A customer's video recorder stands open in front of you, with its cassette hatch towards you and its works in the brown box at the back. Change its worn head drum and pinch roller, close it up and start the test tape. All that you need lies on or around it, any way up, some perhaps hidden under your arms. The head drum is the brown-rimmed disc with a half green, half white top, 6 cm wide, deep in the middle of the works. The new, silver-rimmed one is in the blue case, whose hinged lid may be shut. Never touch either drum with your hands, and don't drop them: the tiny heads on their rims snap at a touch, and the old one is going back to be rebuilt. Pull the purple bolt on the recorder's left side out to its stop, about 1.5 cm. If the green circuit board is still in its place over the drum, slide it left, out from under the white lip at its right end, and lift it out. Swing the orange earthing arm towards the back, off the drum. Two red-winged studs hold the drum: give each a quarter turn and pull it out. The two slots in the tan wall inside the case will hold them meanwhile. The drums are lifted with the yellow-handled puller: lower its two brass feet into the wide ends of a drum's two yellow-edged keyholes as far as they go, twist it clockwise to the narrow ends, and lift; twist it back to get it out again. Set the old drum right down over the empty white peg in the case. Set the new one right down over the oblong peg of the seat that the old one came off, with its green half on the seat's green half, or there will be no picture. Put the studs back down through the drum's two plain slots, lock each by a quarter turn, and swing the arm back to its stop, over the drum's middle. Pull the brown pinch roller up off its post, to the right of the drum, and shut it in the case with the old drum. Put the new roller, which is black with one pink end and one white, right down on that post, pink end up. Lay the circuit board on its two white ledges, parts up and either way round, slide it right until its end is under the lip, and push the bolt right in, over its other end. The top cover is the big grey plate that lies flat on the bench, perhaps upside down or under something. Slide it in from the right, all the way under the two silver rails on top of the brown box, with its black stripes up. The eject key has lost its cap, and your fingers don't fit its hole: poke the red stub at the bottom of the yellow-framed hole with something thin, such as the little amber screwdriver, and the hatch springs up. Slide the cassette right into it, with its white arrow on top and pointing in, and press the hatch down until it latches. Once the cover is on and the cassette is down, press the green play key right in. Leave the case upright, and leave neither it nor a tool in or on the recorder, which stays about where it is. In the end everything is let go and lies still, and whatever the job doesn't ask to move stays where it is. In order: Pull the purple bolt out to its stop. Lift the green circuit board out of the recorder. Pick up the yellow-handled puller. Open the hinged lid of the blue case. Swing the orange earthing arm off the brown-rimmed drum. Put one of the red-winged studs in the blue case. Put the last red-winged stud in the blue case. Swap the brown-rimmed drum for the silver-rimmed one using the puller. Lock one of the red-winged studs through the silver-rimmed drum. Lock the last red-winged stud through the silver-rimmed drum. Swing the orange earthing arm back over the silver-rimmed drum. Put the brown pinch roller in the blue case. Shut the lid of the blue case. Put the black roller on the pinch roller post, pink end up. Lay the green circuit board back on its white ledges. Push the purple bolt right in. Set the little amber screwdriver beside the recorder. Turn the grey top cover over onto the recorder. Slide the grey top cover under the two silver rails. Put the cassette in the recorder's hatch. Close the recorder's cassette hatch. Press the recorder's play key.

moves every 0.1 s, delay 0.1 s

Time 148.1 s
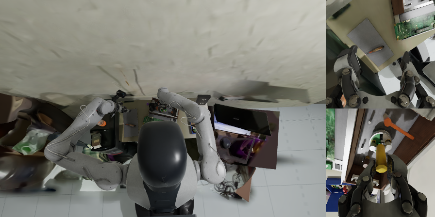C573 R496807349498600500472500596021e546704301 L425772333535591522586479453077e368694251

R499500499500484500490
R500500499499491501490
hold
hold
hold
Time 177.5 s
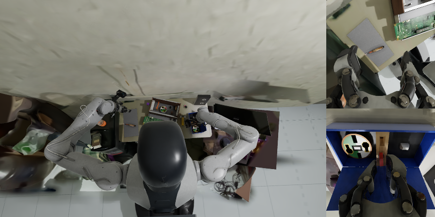C573 R568821317500600500479500598017e614714270 L425772333535591522586479453077e368694251

R499505500500499500500e496496506
R500501502500499500482
R499500502501499500482
R500500501501500500492
R499500500500500500494
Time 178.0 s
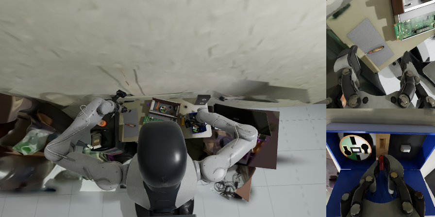C573 R568823317500600500478500598007e613713272 L425772333535591522586479453077e368694251

R499500500500500500494
R500500500500500500494
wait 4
R500489500
R500478500
R496462503
R493452505
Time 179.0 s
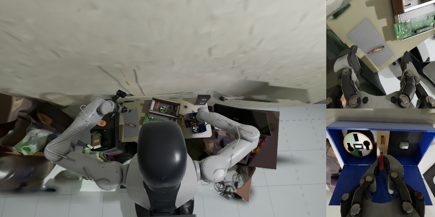C573 R568817317501600499478501598007e614711271 L425772333535591522586479453077e368694251

R481448511
R472449515
R466467517502500500494
R465485518
R465494514
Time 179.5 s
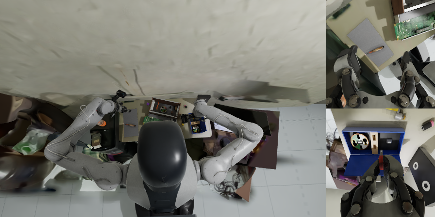C573 R557797322500600499480501598007e612704274 L425772333535591522586479453077e368694251

R476496511
R475498511500500500494
R470499513
R464499514500500501494
R475500510
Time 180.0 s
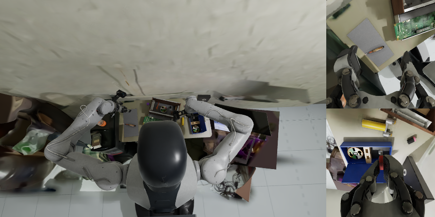C573 R542796328500600499481501598007e601703285 L425772333535591522586479453077e368694251

R475501510
R470501512500501500494
R463500513
R474500509
R474500509500501500494
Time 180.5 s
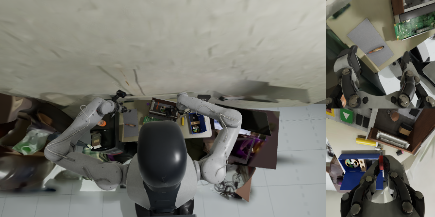C573 R528796333500600499482501598007e589704293 L425772333535591522586479453077e368694251

R470500512
R463500513
R474500509
R474501509500500500494
R470502512
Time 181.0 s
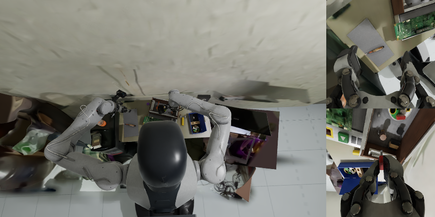C573 R515796339500600499483501599007e576706298 L425772333535591522586479453077e368694251

R463501512500501500494
R473501508
R476510507
R476520508
R473523507
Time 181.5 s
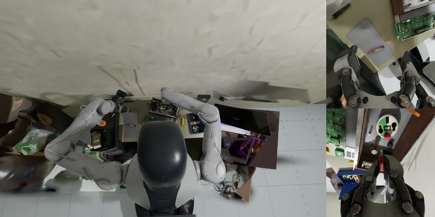C573 R501798345500600500485500599007e562709301 L425772333535591522586479453077e368694251

R481517504
R488517502
R493518502
R494518500500501500494
R495515500
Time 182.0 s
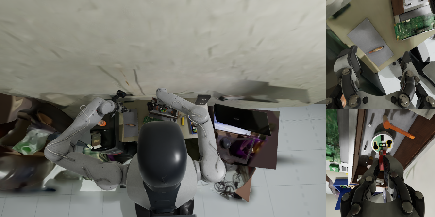C573 R494807347500600500485500599007e551715300 L425772333535591522586479453077e368694251

R496513500
R496510500
R497508500
R497507500
R498507500
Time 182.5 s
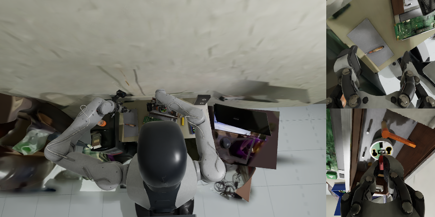C573 R492812348500600500486500599007e547719299 L425772333535591522586479453077e368694251

R497507500
R497507500
R498504499
R499502499
hold
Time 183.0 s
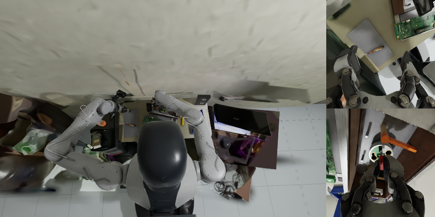C573 R491815348500600500486500599007e544721298 L425772333535591522586479453077e368694251

hold
R499503499500500500508
R499506499
R499508499
R499508499
R499509499
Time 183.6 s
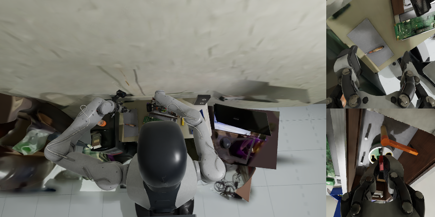C573 R491817348500600500486500599007e543722298 L425772333535591522586479453077e368694251

R500510499
R500507499
R500506499
R499506500
R500507499
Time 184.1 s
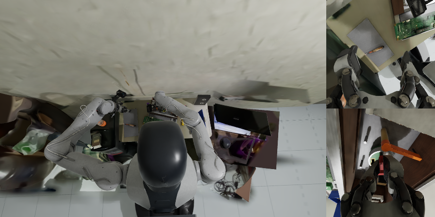C573 R491821348500600500486500599007e541724297 L425772333535591522586479453077e368694251

R500507499
R500507499
R500505499
R499503499
hold
